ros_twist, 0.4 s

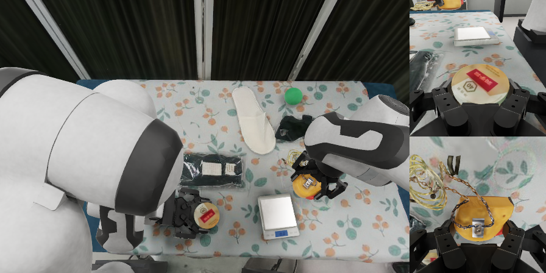R 304 -258 95, -29 23 -93, -64 -77 1, 65. L 213 14 17, 0 -91 -41, -100 0 -1, 71. Camera 96 25 864, 40 2 -92, 7 -100 2

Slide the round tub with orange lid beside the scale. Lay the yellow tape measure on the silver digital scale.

right_twist: {linear: {x: -0.096, y: 0.109, z: -0.054}, angular: {x: -0.01, y: 0.00, z: 0.33}}
right_gripper: {position: 0.025}
left_twist: {linear: {x: 0.001, y: -0.001, z: 0.001}, angular: {x: 0.00, y: 0.00, z: 0.00}}
left_gripper: {position: 0.037}
